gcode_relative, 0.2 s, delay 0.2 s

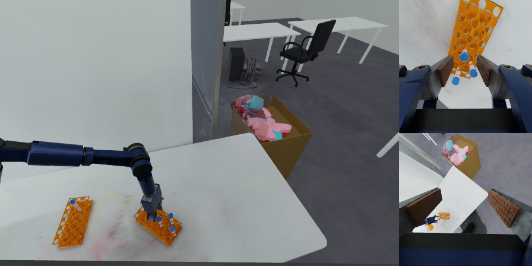R 249 -499 711, 57 2 -82, -49 -79 -36, 75. L 379 183 149, 0 0 -100, 98 -21 0, 41. Base. Camera 17 0 972, 73 0 -68, 1 -100 0

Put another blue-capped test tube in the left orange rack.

T2 G91 G1 X0.7 Y0.2 Z-10.6 A0.0 B0.0 C0.0 S42.3
